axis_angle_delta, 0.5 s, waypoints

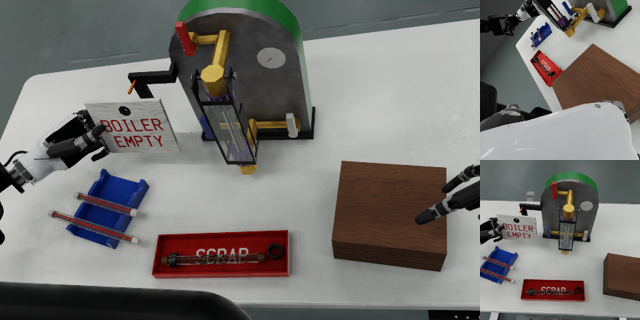R 305 -301 144, 8 87 -49, 67 -41 -61, 87, tips -42 98 192, -35 201 198, -49 122 152, -69 128 142, -89 134 133. L 449 212 155, 13 -90 41, 98 5 -20, 7, tips 37 106 197, 40 149 208, 44 111 154, 66 116 149, 87 119 142. Camera 6 -209 714, 53 25 -81, 13 -97 -22

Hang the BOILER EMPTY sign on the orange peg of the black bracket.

right position: -0.1 -0.1 -0.1; gripper: 9.0; thumb: 0.0 0.1 0.0; index: -0.1 -0.1 0.1; middle: 0.0 0.0 0.0
left position: 0.2 -0.5 1.1; rotation: 0.59 0.75 0.29 0.4; gripper: 0.0; thumb: 0.0 0.0 0.0
